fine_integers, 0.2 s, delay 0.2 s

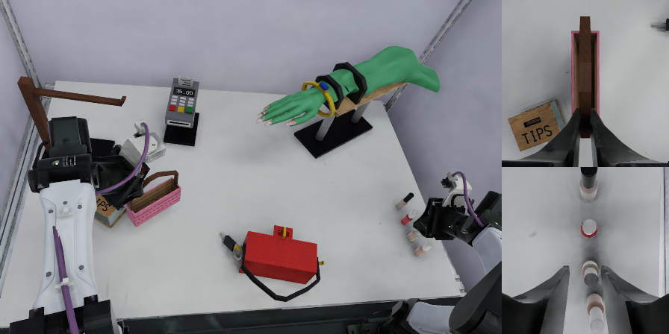R 256 -455 83, 72 -2 -70, -4 -100 -1, 32. L 297 263 186, 47 -62 -63, -81 -58 -3, 10. Camera -118 200 859, 56 -21 -80, -11 -98 18
25582,-45543,8298,28881,-678,12200,3220,29664,26292,18639,22519,-11815,10992,987

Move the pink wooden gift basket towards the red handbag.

26839,-45722,9191,28355,11,13599,3152,30664,20582,17100,18923,-15215,9157,0
